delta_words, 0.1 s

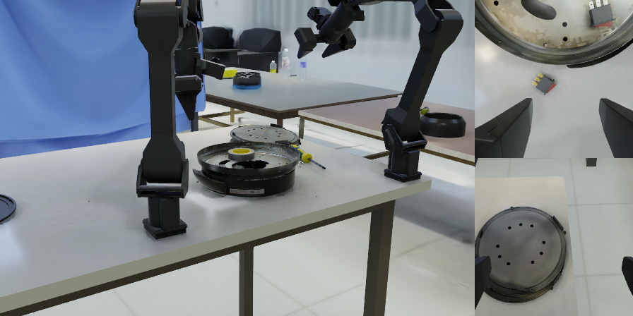R 216 113 1468, -40 67 63, 85 2 52, 86. L -105 217 1127, 7 100 -4, 4 -4 -100, 44. Camera 385, 0 28 96, 100 0 0

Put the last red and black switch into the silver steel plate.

R right 0 L left 1 down 2 away 1 cw 1 close 1
